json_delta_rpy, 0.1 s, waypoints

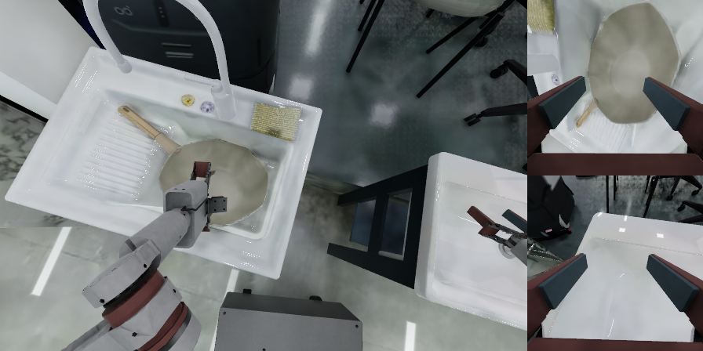R 694 -385 216, 71 1 -70, 1 -100 -1, 78. L 672 284 231, 38 2 -93, -92 -5 -38, 78. Base. Camera 605 169 714, 23 -1 -97, 10 -99 3

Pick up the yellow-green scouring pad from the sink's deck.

{"right": {"position": {"x": -0.5, "y": 1.0, "z": -0.5}, "rotation": {"roll": -0.1, "pitch": 0.1, "yaw": 0.0}}, "left": {"position": {"x": 0.0, "y": 0.1, "z": 0.0}, "rotation": {"roll": -0.4, "pitch": -0.4, "yaw": 0.6}}, "base": {"forward": 20.1, "left": 4.7, "turn_left": -1.2}}
